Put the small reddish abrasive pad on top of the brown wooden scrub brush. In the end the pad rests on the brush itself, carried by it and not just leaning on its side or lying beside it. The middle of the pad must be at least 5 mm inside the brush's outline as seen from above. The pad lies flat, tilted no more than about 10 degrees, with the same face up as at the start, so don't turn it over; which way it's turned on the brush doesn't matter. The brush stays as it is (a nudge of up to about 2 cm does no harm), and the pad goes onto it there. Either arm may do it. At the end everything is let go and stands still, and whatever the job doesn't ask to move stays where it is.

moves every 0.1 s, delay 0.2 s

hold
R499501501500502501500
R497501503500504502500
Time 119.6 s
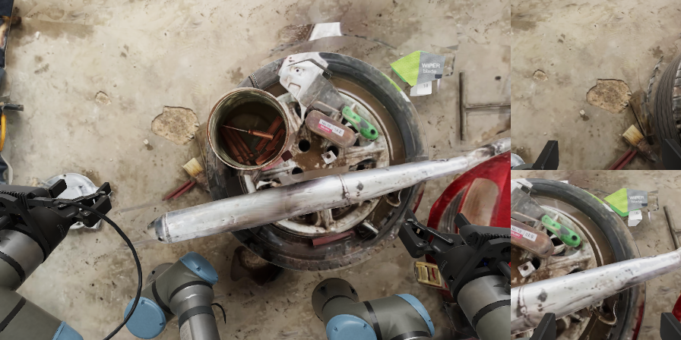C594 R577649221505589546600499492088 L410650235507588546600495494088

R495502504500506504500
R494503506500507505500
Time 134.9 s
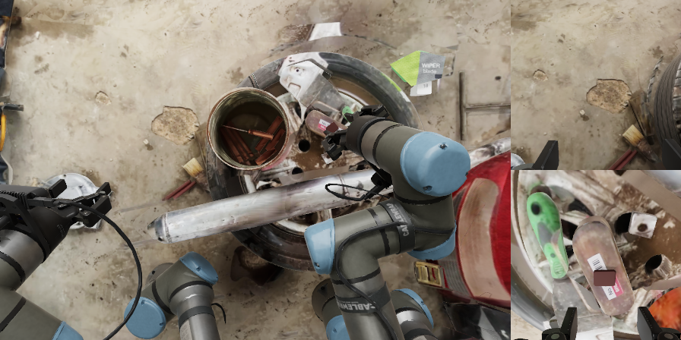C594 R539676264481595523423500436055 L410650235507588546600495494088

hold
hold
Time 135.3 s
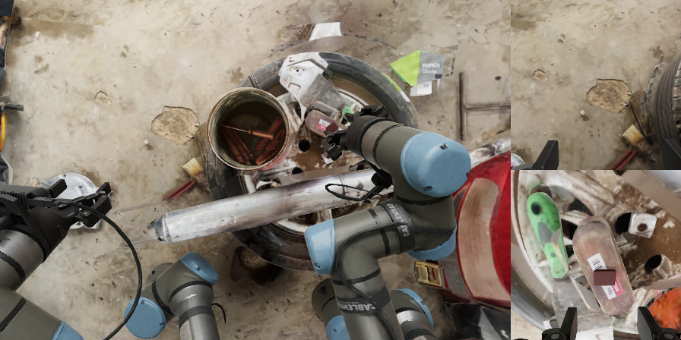C594 R539676264481595523423500436055 L410650235507588546600495494088

hold
hold
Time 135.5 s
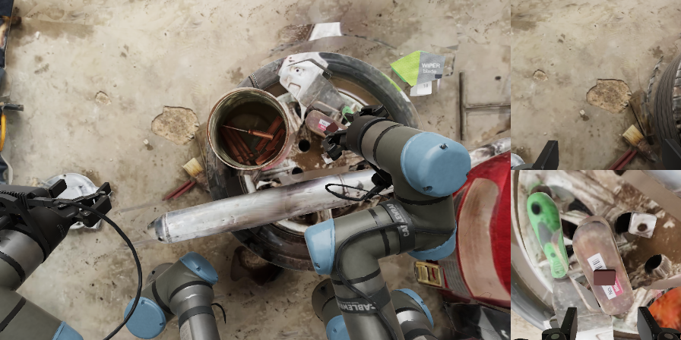C594 R539676264481595523423500436055 L410650235507588546600495494088

hold
hold
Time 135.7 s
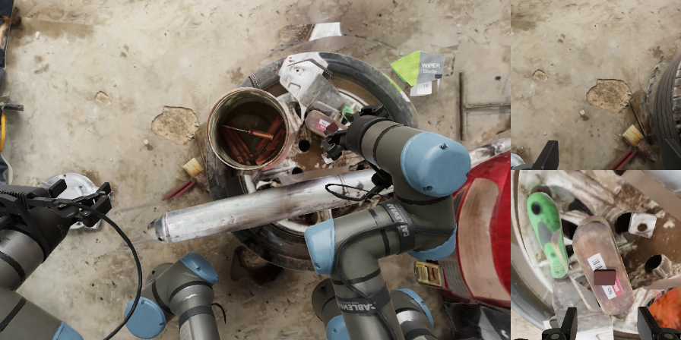C594 R539676264481595523423500436055 L410650235507588546600495494088

done
